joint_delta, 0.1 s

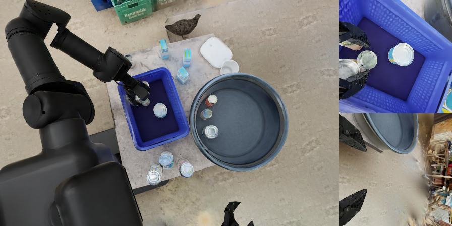R joints 7 -8 -19 -116 12 46 41, 482 -348 205, 78 19 -59, 25 -97 1, 95. L joints 62 74 8 -127 23 30 -14, 171 318 82, 18 -30 -94, -86 -50 0, 63. Camera 239 81 1113, 4 11 -99, 95 -30 1

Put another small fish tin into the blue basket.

L579480599459492523475499
